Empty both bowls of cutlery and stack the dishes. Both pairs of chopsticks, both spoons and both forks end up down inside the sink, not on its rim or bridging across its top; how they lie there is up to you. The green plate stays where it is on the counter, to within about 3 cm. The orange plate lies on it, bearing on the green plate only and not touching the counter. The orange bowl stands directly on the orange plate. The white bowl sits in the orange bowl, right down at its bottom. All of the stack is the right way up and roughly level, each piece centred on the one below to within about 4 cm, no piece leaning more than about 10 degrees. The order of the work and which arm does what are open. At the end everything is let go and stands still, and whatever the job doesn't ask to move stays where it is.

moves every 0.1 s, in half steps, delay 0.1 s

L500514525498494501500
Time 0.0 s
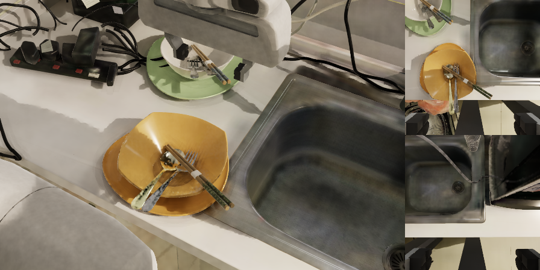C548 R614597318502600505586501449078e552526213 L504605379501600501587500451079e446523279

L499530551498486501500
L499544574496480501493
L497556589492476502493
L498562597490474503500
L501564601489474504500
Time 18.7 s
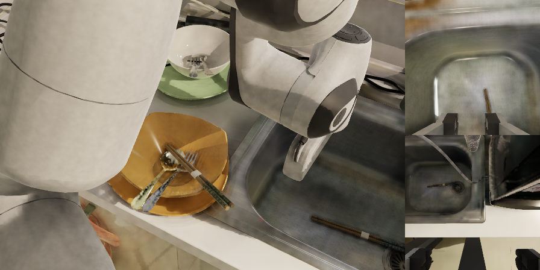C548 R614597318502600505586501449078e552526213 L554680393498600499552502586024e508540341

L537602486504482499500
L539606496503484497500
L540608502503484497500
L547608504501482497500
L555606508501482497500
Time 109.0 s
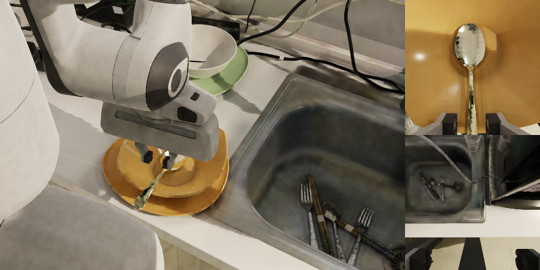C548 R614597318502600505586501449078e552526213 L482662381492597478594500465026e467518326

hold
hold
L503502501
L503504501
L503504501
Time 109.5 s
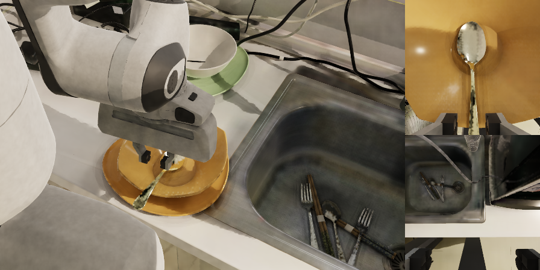C548 R614597318502600505586501449078e552526213 L482661381492597479594500465026e467518325

L503504501
L503504501
L503504501
L503504501
L503504501
L507530515498498501500
L513556527
L512568525
L512572519
L510562511
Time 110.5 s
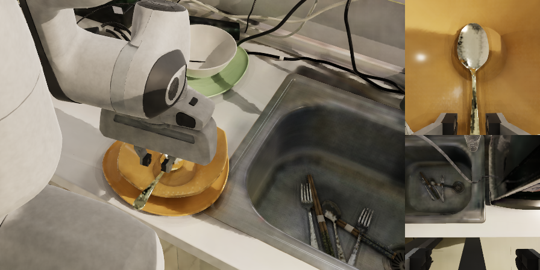C548 R614597318502600505586501449078e552526213 L482668382491597479594501466026e469520332

L511550507
L511538507
L511530507
L511520507
L511512507
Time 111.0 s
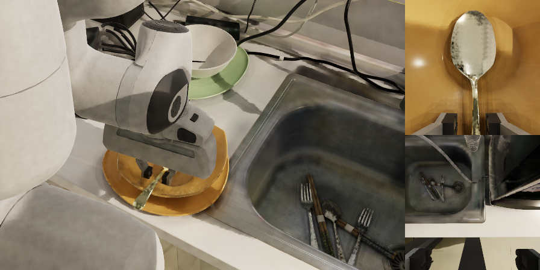C548 R614597318502600505586501449078e552526213 L481674382490597478594502465026e472523340

L511508509499496498495
L511506509499496496495
L511506507499496496493
L511506507499496498494
L507506508499498498493
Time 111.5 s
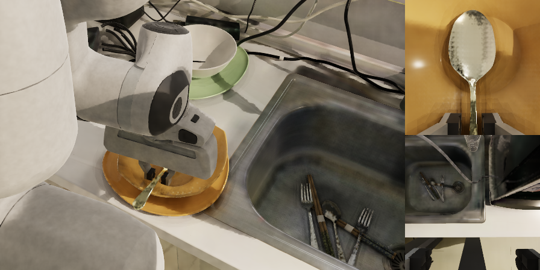C548 R614597318502600505586501449078e552526213 L482674382491597478594501467008e473524341

L504504507499500498495
L503504503499502498495
L501502502499502498495
L500502500500502500495
L500502500500502500495
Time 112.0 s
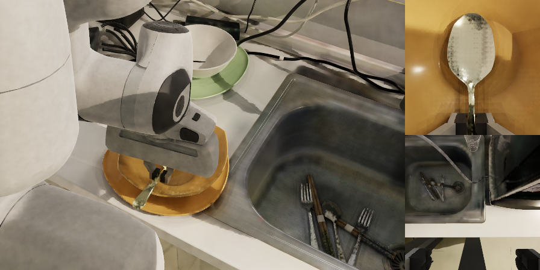C548 R614597318502600505586501449078e552526213 L483675383492597478595500467007e473524341

L500502500500502500506
hold
L500484500
L500466500
L500418500
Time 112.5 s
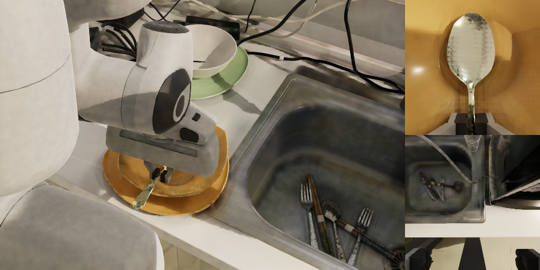C548 R614597318502600505586501449078e552526213 L483674383492597477594500466007e472522338

L497370499
L495356497
L491360492
L485398486
L481438481
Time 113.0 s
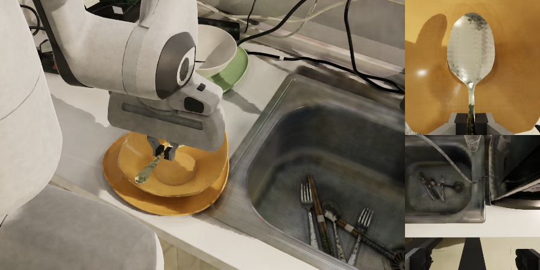C548 R614597318502600505586501449078e552526213 L485657386493597477594498466007e468519328

L478470476
L478486476
L478488478
L479486480
L482484485
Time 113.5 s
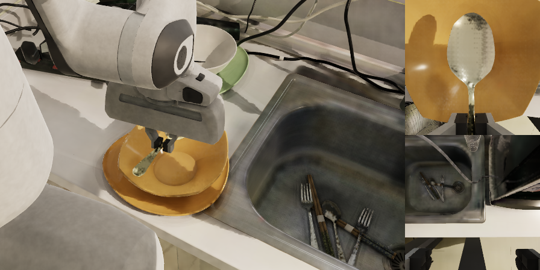C548 R614597318502600505586501449078e552526213 L484656384492597477594499465007e466517321

L490482489
L496482493
L499486498
L500494500
hold
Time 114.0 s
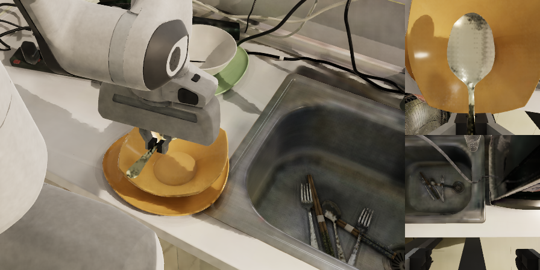C548 R614597318502600505586501449078e552526213 L483653383492597478594500467007e464517318

L501504502
L501506502
L501506504
L501506504
L501506504
L501506504
L501506504
L501506504
L501504504
L502504506
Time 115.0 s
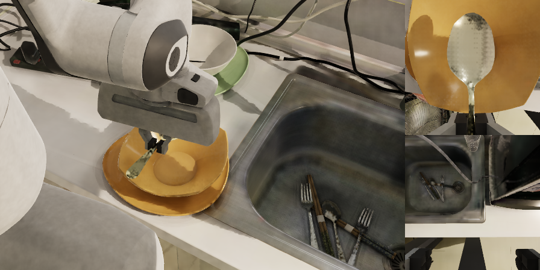C548 R614597318502600505586501449078e552526213 L483654382492597477594500467007e464517317

L502502506
L502500508
L502500508
L502498506
hold
